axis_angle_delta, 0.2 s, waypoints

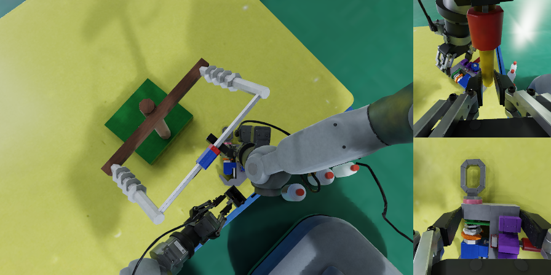R 515 -74 15, 28 -7 -96, -65 -75 -13, 76. L 422 47 132, 0 -87 -50, -100 0 0, 16. Camera 463 91 957, 14 -13 -98, -67 -74 0

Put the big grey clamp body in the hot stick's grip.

right position: -0.1 0.0 0.6; rotation: 0.86 0.18 -0.47 0.7; gripper: 3.4
left position: 0.0 0.0 -0.1; rotation: 0.52 -0.46 -0.72 0.5; gripper: 0.0
